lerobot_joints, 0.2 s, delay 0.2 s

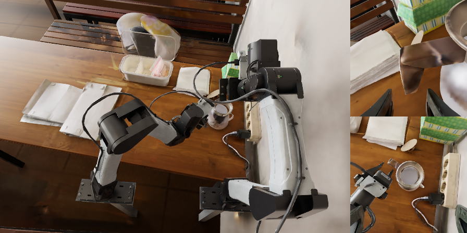R joints 5 71 91 -77 0 0, 273 -204 303, 54 4 -84, 9 -100 1, 97. L joints -52 114 50 40 -25 7, 361 -120 73, 85 -39 -36, -50 -81 -29, 37. Camera -148 -18 823, 52 1 -86, 6 -100 3
{"right_j1.pos": 5.5, "right_j2.pos": 71.1, "right_j3.pos": 91.3, "right_j4.pos": -77.5, "right_j5.pos": 0.4, "right_j6.pos": -0.1, "right_grip.pos": 98, "left_j1.pos": -52.1, "left_j2.pos": 113.9, "left_j3.pos": 50.2, "left_j4.pos": 40.2, "left_j5.pos": -25.2, "left_j6.pos": 7.5, "left_grip.pos": 38}

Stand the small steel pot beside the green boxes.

{"right_j1.pos": 5.5, "right_j2.pos": 71.1, "right_j3.pos": 91.3, "right_j4.pos": -77.5, "right_j5.pos": 0.4, "right_j6.pos": -0.1, "right_grip.pos": 99, "left_j1.pos": -51.3, "left_j2.pos": 117.3, "left_j3.pos": 54.4, "left_j4.pos": 37.5, "left_j5.pos": -23.9, "left_j6.pos": 7.7, "left_grip.pos": 39}
